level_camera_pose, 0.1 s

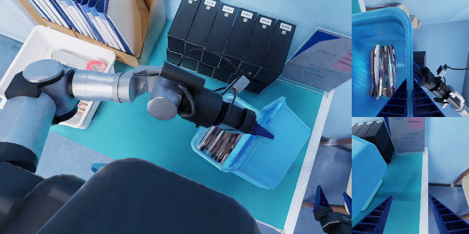R 405 655 -42, 15 56 81, 96 12 -25, 70. L 232 600 97, 92 26 -27, 22 -96 -18, 9. Camera 884, 0 97 23, 100 0 0
R601664240515556581596512475070 L558650274592526473522404482009

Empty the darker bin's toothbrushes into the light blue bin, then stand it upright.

L555649277594517472514402490000
